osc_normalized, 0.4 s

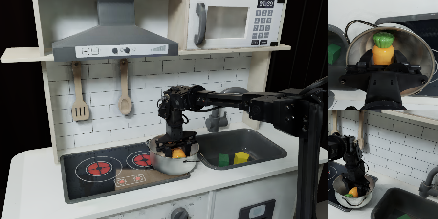R 336 42 28, 8 -14 -99, 16 98 -13, 34. Camera -194 333 385, 84 -40 -37, -42 -91 3

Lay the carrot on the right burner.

[-0.012, -0.003, 0.276, 0.011, -0.023, 0.013, 1.00]
